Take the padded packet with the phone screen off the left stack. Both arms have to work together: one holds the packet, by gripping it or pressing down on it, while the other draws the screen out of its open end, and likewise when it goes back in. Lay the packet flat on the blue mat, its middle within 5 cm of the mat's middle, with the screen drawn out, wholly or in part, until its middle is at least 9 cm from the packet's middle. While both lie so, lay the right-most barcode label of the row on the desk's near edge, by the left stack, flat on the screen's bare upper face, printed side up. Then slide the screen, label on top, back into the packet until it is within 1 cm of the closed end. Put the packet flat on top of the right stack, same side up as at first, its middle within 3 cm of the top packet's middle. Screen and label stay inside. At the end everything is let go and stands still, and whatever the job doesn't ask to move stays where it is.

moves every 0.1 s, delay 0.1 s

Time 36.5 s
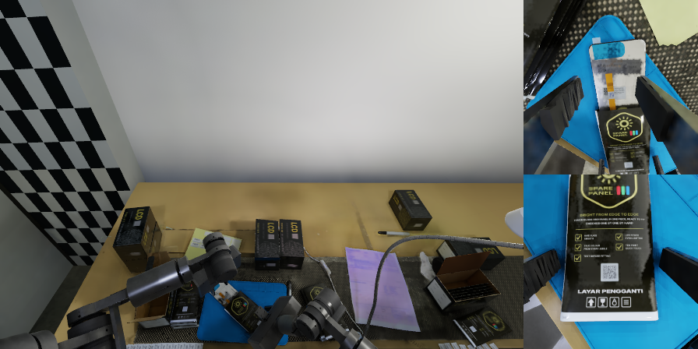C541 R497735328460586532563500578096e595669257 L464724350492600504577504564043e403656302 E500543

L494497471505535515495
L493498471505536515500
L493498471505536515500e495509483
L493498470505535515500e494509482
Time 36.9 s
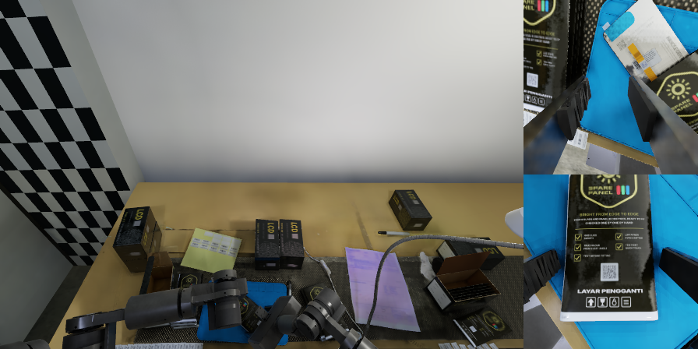C541 R498735328460586532563500578096e595669257 L461722338476595521597521515035e402658298 E500543

L495498470505535514500
L494498471505536515500
L493498471505536515500
L493498471505535515500
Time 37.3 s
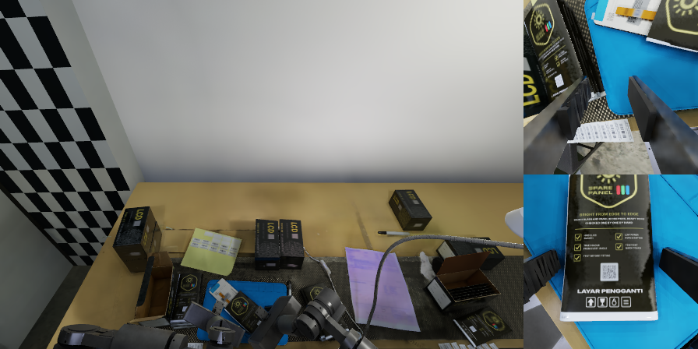C541 R498735328460586532563500578096e595669257 L458721325473586544583544466034e398661292 E500543

L494502472505532514500
L494505473504530513500e485506492
L493510472504529512500e484507490
L493516469504528512500
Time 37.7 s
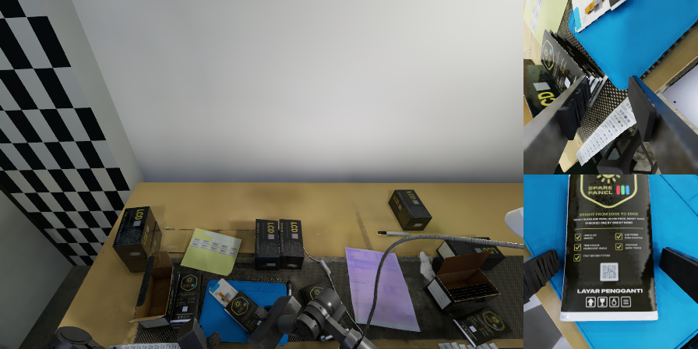C541 R498735328460586532563500578096e595669257 L455722312483577562546562436034e392663290 E500543

L494517471504528512500
L494517472504527511500
L495513480503519508500
L496508487501511505500
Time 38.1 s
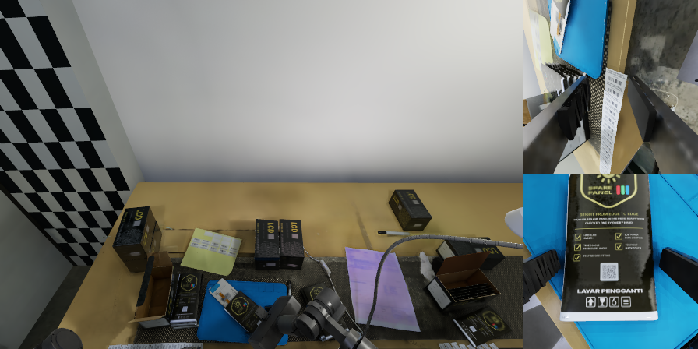C541 R498735328460586532563500578096e595669257 L453728300497571571507571429034e388664289 E500543

L498504494500505503500
L499501499
hold
hold
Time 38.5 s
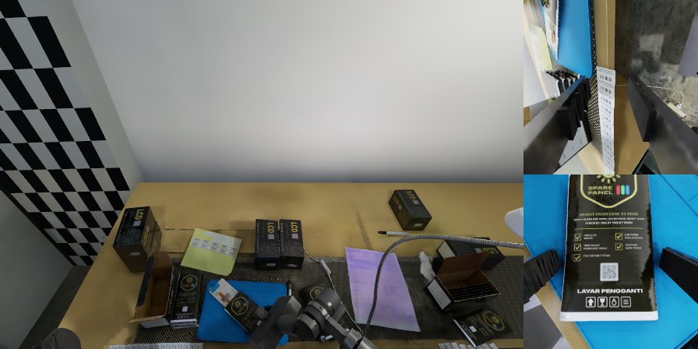C541 R498735328460586532563500578096e595669257 L452730298500570571499571430034e387664289 E500543

L500503502
L500505504
L500508508
L500510510
L499510510
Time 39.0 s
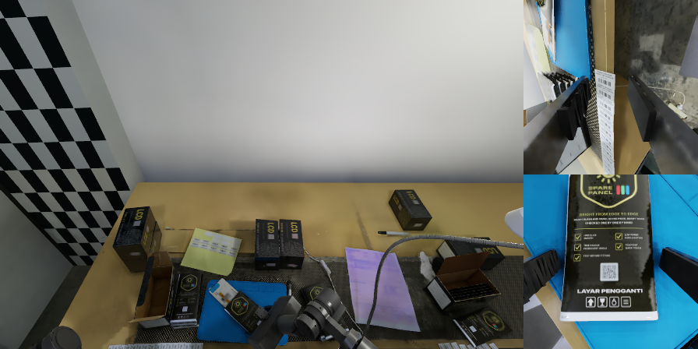C541 R498735328460586532563500578096e595669257 L453733300500571571499571429034e387664290 E500543

L499510510
L499507507
L500504505
L500502502
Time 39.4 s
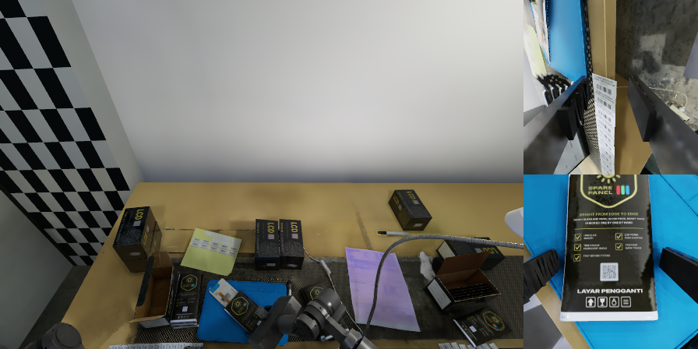C541 R498735328460586532563500578096e595669257 L453736304500570571499571430034e386664292 E500543

hold
L499501500500499499466
L499501500500499499466
L500500500500500500493
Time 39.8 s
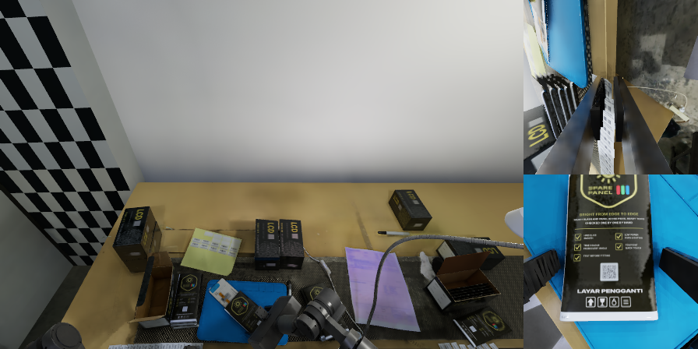C541 R498735328460586532563500578096e595669257 L453736305500570571500571430004e386664292 E500543

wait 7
L500499500
L500499499
L500496498
L500492498
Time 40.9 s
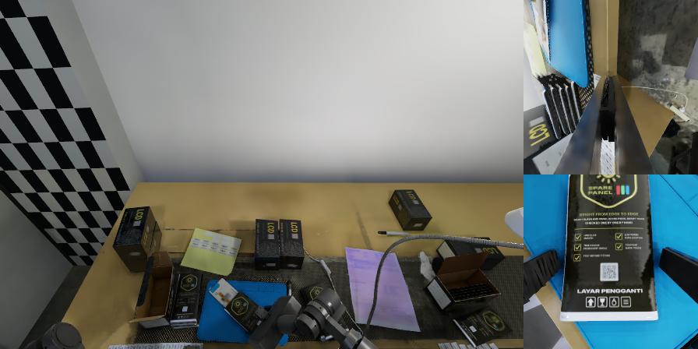C541 R498735328460586532563500578096e595669257 L452736304500570571500571430000e386663292 E500543

L500488500
L501485503
L503486513
L505488523
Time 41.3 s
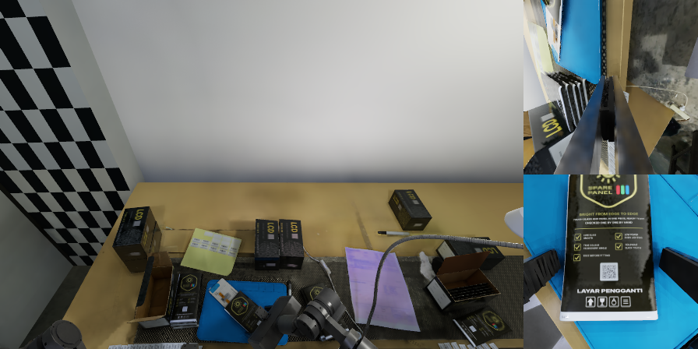C541 R498735328460586532563500578096e595669257 L453730305500570571500571430000e386663294 E500543

L508490536
L511491544e497492519
L511490546e497492517
L510491546
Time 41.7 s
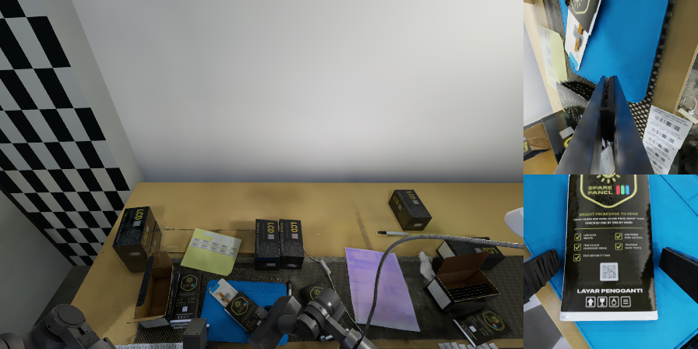C541 R498735328460586532563500578096e595669257 L457726321500571571500571429000e386659302 E500543

L509494542
L508497538
L508501536
L508503535
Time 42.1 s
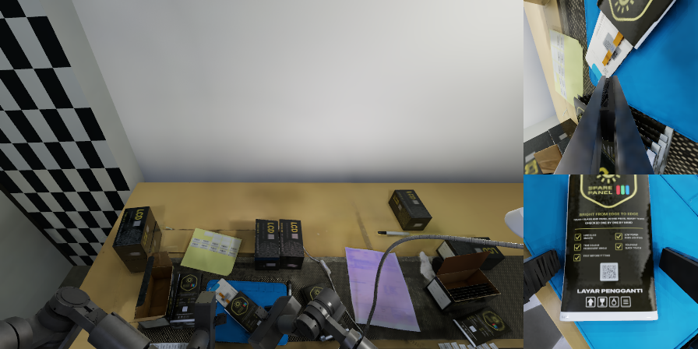C541 R498735328460586532563500578096e595669257 L461724339500571571500571429000e386655310 E500543

L508503532
L507503530e503497504
L505502522e502499501
L503502514
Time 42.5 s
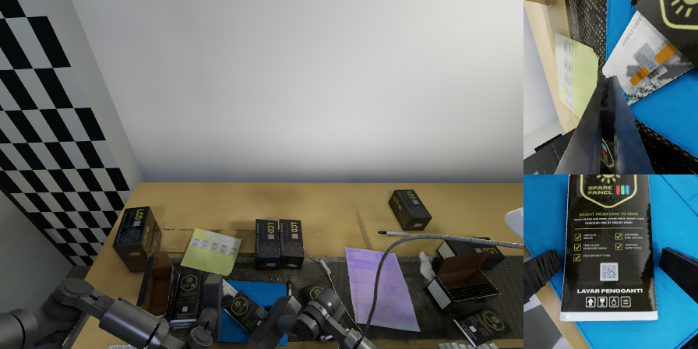C541 R498735328460586532563500578096e595669257 L464726352500570571500571430000e388652313 E500543

L502500507
hold
hold
hold
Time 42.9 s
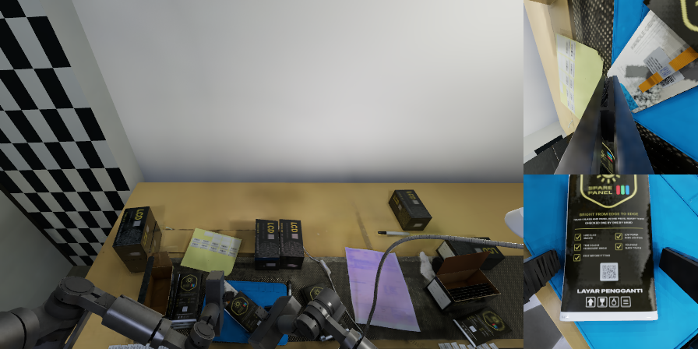C541 R498735328460586532563500578096e595669257 L465726355500570571500571430000e388651314 E500543

L500502501
L499504501
L498506500
L498508500
L498509500
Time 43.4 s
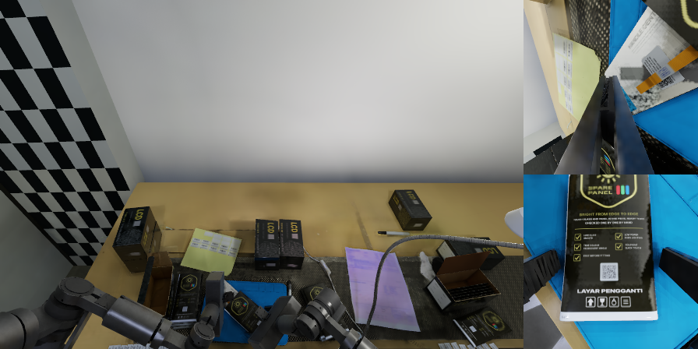C541 R498735328460586532563500578096e595669257 L465728355500570571500571430000e388652314 E500543

L498508499
L499505498
L500504498
L500503498
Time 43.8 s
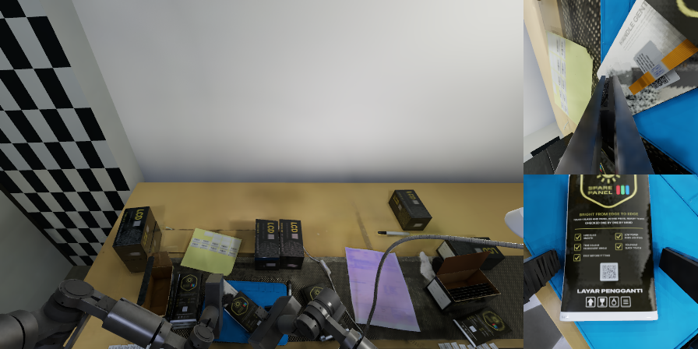C541 R498735328460586532563500578096e595669257 L464731354500570571500571430000e388652313 E500543

hold
L500500499500500500514
L500500500500500500510
hold
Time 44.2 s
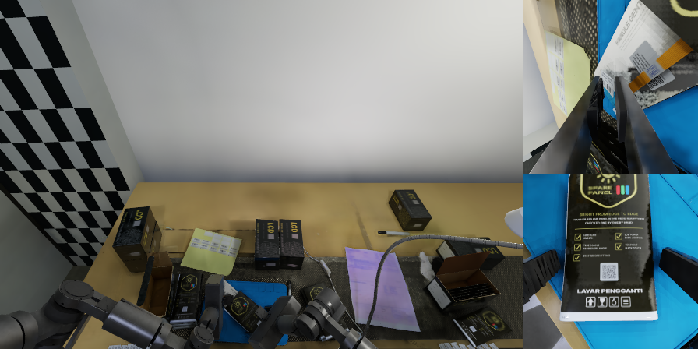C541 R498735328460586532563500578096e595669257 L464731354500570571500571430011e388653312 E500543

hold
hold
hold
hold
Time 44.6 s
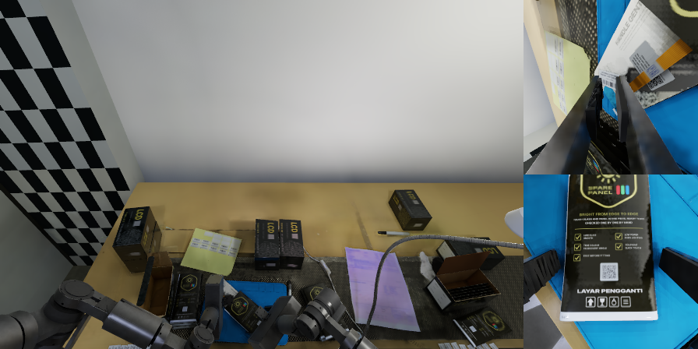C541 R498735328460586532563500578096e595669257 L464731354500570571500571430011e388653312 E500543

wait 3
L500498498
L500496497
L500493496
L500491495
L500487496
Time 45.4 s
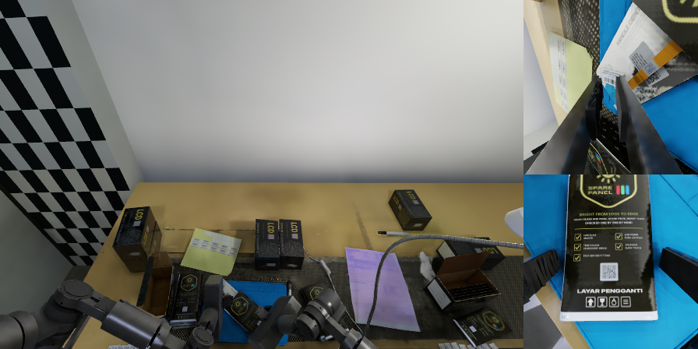C541 R498735328460586532563500578096e595669257 L464729352500570571500571430011e388652313 E500543

L500484498
L499487501497504500500
L497491503494508500500
L492497509490514501500
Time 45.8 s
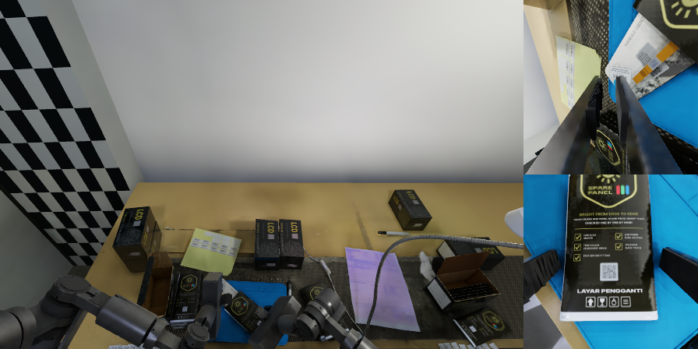C541 R498735328460586532563500578096e595669257 L464723352503573568497568427011e384650316 E500543

L490502512486519501500
L488502514486518501500e458480521
L488502514487518501500e463479519
L488503513486519500500
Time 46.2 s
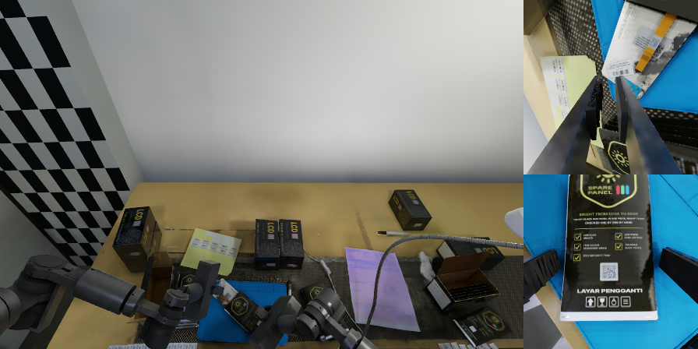C541 R498735328460586532563500578096e595669257 L461724355519586548473552419011e368642326 E500543

L488503515485519501500
L488502515487518501500
L490501514488517501500
L492501511491512501500
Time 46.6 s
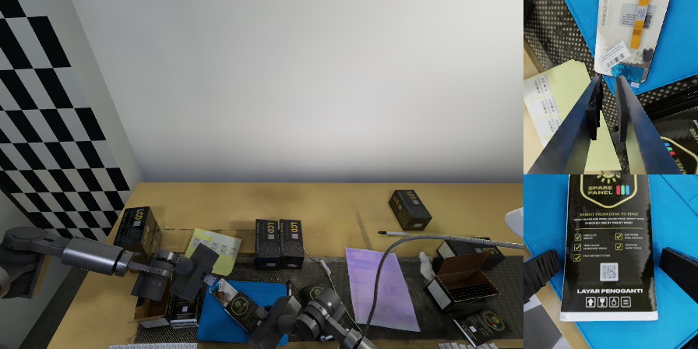C541 R498735328460586532563500578096e595669257 L456726360529594520448532421011e359629336 E500543

L495499509495508500500
L497500504497504500500
L499500502
hold
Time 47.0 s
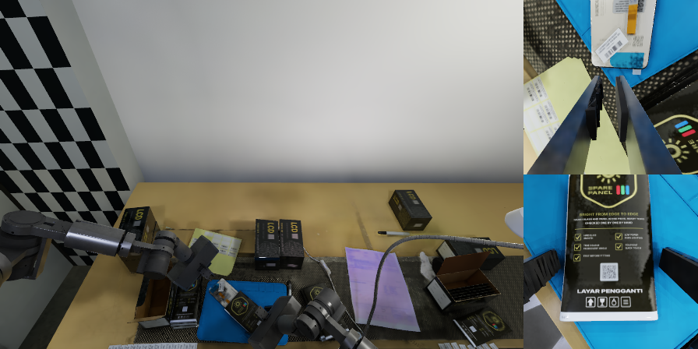C541 R498735328460586532563500578096e595669257 L454726363530595509440526424011e359622341 E500543

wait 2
R499500500 L499502500502499502500
L498504501503499504500
R498500500501499501471 L498509500505498506500
R498500500501499501471 L496512501507497509500
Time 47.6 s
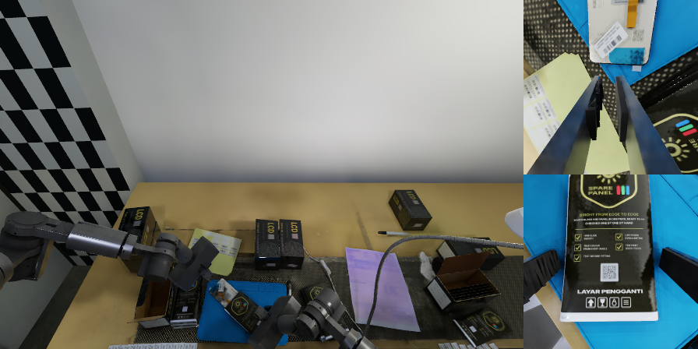C541 R497735328460586532563500578090e595669257 L453727363525596514440526424011e361623340 E500543

R500501500500499500484 L498513499505498507500
R500501500500499499484 L500512499503499503500
R500499500500500500484 L499510499
R499498500501500501490 L500507500
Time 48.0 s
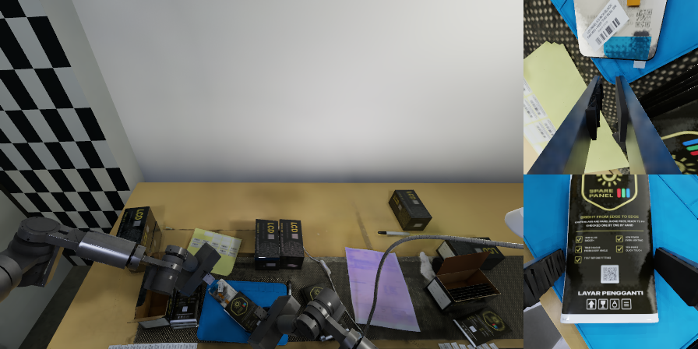C541 R497734328459585532562500579084e595669257 L452733363516596521440527425011e367626339 E500543

R500497500502500502490 L501504500
R500495500502500503490
R500496499502500503490 L504500496
R500496499502500502490 L508500494
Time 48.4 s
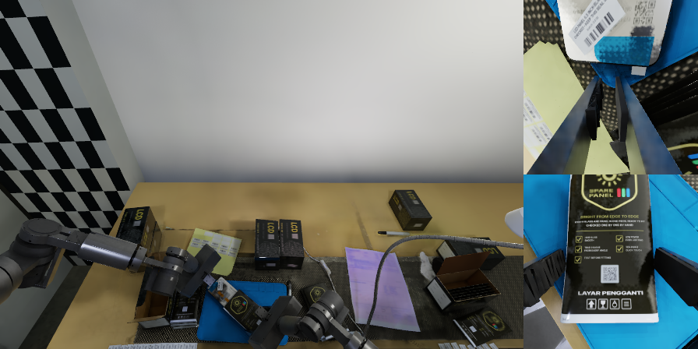C541 R497733328456583535562500578084e597669256 L453734363516596521440527425011e368627339 E500543

L512500491
L515500488
L517501487
L517501487
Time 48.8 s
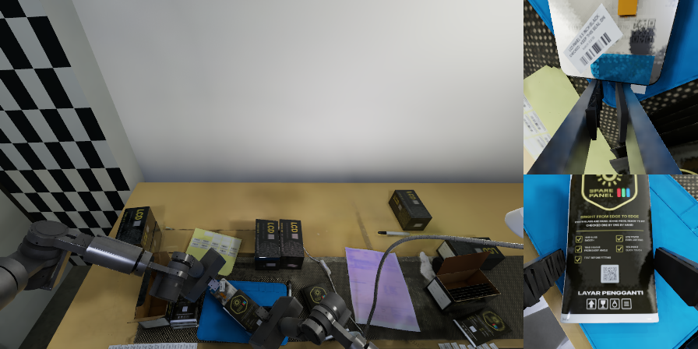C541 R497732328455582536562500578084e598669255 L458734359516596521440527425011e372628338 E500543

L517500487
L518500486
L517500486
L517500487
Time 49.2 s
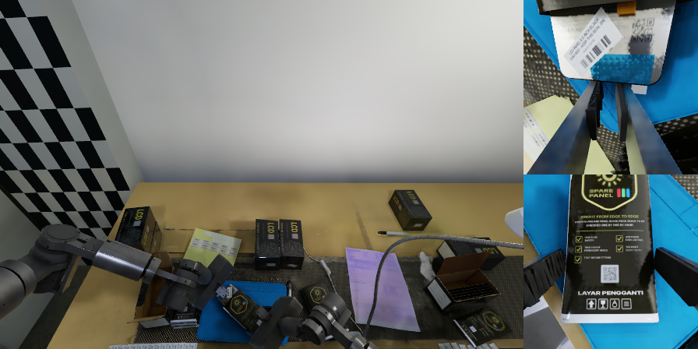C541 R497732328455582536562500578084e598669255 L465734353516596521440527425011e378630336 E500543

L516500488e514508493
L514500488e512508492
L511501491
L508500494
